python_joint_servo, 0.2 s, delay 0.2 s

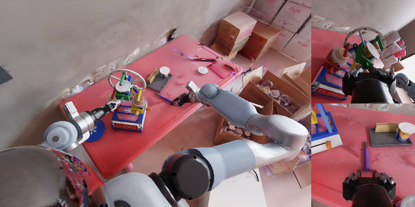R joints -124 20 75 94 54 -22 -30, 383 -537 11, 58 22 -79, 35 -94 0, 32. L joints -6 -63 41 -115 -127 14 -39, 420 -230 253, 31 -86 -41, -49 -51 71, 16. Camera -22 -100 883, 44 -33 -83, -59 -81 0
right.servo_j([-2.170, 0.357, 1.301, 1.648, 0.938, -0.388, -0.524])
right.gripper.move(0.032)
left.servo_j([-0.104, -1.104, 0.718, -2.000, -2.214, 0.247, -0.672])
left.gripper.move(0.016)

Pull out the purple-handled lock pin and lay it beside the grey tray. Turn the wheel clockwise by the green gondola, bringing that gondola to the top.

right.servo_j([-2.185, 0.380, 1.369, 1.675, 0.917, -0.440, -0.554])
right.gripper.move(0.034)
left.gripper.move(0.000)
